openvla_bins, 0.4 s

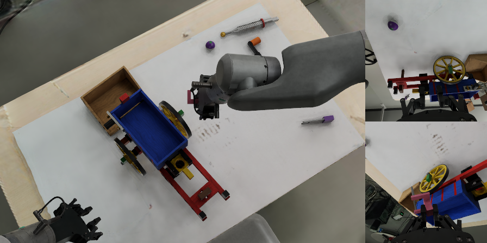R 36 -43 877, -24 11 96, 0 99 -12, 12. L -188 193 826, 38 -4 92, -65 -72 24, 21. Camera 1038, 0 -31 -95

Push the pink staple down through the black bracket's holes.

127 158 111 107 118 78 0 128 128 128 128 128 128 72
